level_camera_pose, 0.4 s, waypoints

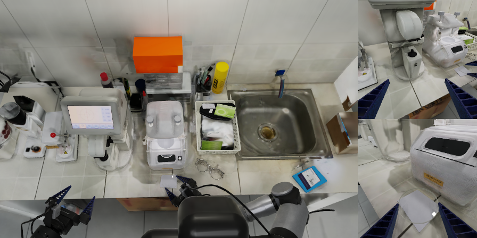R -25 1169 310, -72 27 64, 67 -1 74, 71. L -357 987 223, 38 25 89, 92 -2 -38, 103. Camera 1196, 0 88 48, 100 -1 0
R494792328428527564567499574071 L411747306538525589592498462103

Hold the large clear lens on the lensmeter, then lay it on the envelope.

R494793328428527564567500574066
